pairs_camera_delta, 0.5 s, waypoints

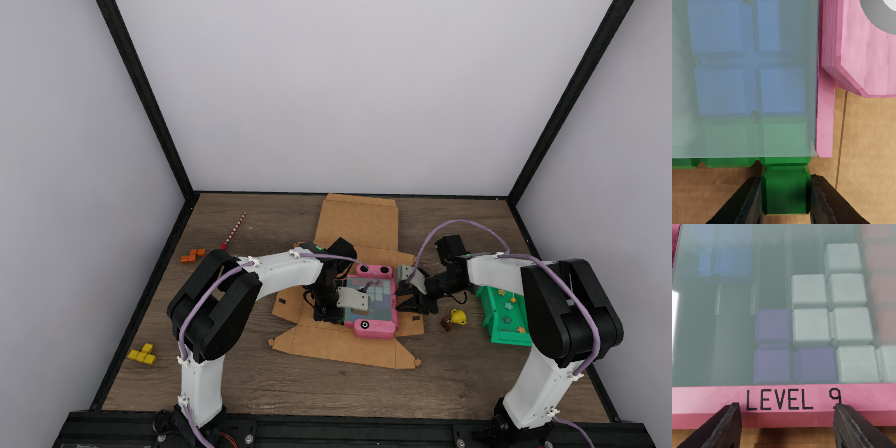R 168 201 862, -71 44 56, 9 -73 68, 41. L 0 237 842, 21 69 69, -6 72 -70, 20. Camera 804, 1 -68 -73

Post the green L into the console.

R: position x=-4 y=+8 z=+6 rotation rx=-0.8 ry=-0.6 rz=-0.4 grip=-1 | L: position x=+6 y=-3 z=+0 rotation rx=+0.0 ry=+1.2 rz=+0.2 grip=-5
